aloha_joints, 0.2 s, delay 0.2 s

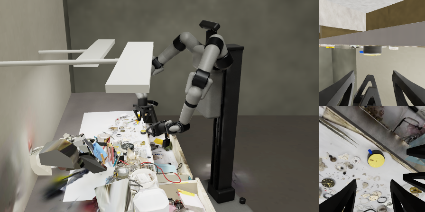R joints -39 33 -50 -102 -61 -65 -67, 389 -33 80, 6 11 -99, -42 90 7, 45. L joints -58 32 -121 -77 -120 46 -7, 359 27 41, 47 -80 -36, 86 51 0, 50. Camera 914 1700 828, -32 -88 -34, -94 34 0
[-1.015, 0.553, -2.105, -1.348, -2.089, 0.805, -0.113, 0.55, -0.677, 0.579, -0.871, -1.776, -1.064, -1.138, -1.175, 0.50]

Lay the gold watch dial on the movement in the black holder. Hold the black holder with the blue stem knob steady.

done
